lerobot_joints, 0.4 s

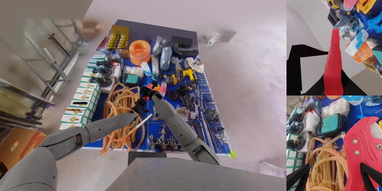R joints -10 -9 32 85 -64 -22 -30, 629 39 275, 72 35 -60, -6 -83 -55, 89. L joints 29 37 -80 -81 -73 34 -10, 577 43 248, 87 -48 -12, 21 58 -79, 17. Torso joints -38. Base. Head 0 60. Camera 162 60 997, 50 0 -87, 0 -100 0
{"right_j1.pos": -10.2, "right_j2.pos": -8.7, "right_j3.pos": 32.3, "right_j4.pos": 84.9, "right_j5.pos": -63.8, "right_j6.pos": -21.7, "right_j7.pos": -29.9, "right_grip.pos": 98, "left_j1.pos": 29.3, "left_j2.pos": 37.4, "left_j3.pos": -80.2, "left_j4.pos": -81.0, "left_j5.pos": -72.8, "left_j6.pos": 34.3, "left_j7.pos": -9.9, "left_grip.pos": 19, "t1.pos": -37.5, "forward.pos": 0.0, "left.pos": 0.0, "turn_left.pos": 0.0, "pan.pos": 0.0, "tilt.pos": 60.5}

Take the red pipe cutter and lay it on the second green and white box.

{"right_j1.pos": -6.1, "right_j2.pos": -11.9, "right_j3.pos": 30.1, "right_j4.pos": 94.0, "right_j5.pos": -66.1, "right_j6.pos": -25.1, "right_j7.pos": -33.1, "right_grip.pos": 100, "left_j1.pos": 28.7, "left_j2.pos": 37.7, "left_j3.pos": -80.0, "left_j4.pos": -80.8, "left_j5.pos": -72.0, "left_j6.pos": 33.8, "left_j7.pos": -12.6, "left_grip.pos": 0, "t1.pos": -37.5, "forward.pos": 0.0, "left.pos": 0.0, "turn_left.pos": 0.0, "pan.pos": 0.0, "tilt.pos": 60.5}
